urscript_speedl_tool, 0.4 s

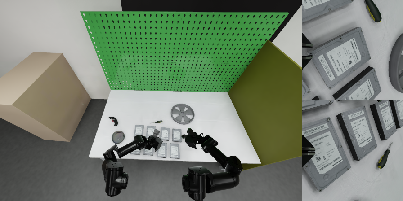R 327 1222 475, -60 69 41, 56 0 83, 0. L 73 1231 454, 45 76 47, 80 -11 -59, 12. Camera 1299, 0 79 62, 100 0 0

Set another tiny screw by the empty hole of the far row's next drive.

speedl(in_tool([0.000, -0.001, 0.001, 0.00, 0.00, 0.00]), a=5) # right
rq_move(255) # right
speedl(in_tool([-0.048, -0.104, -0.058, 0.28, -0.07, -0.41]), a=5) # left
rq_move(228) # left
